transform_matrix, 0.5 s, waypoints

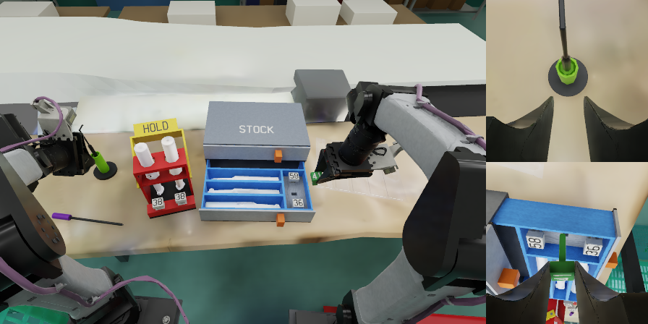R 317 -185 127, 10 6 -99, -98 -14 -11, 23. L 327 427 108, 83 3 -56, 3 -100 -1, 31. Camera -69 -6 628, 64 3 -77, 7 -100 2
right matrix: 0.142 -0.984 0.105 0.317 -0.989 -0.136 0.058 -0.185 -0.043 -0.112 -0.993 0.127; gripper: 0.023
left matrix: 0.558 0.031 0.829 0.327 0.010 -0.999 0.030 0.427 0.830 -0.008 -0.558 0.108; gripper: 0.031

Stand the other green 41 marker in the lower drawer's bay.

right matrix: 0.065 -0.997 0.044 0.318 -0.984 -0.057 0.168 -0.148 -0.165 -0.054 -0.985 0.110; gripper: 0.000
left matrix: 0.557 0.030 0.830 0.327 0.009 -1.000 0.030 0.427 0.830 -0.009 -0.557 0.108; gripper: 0.032
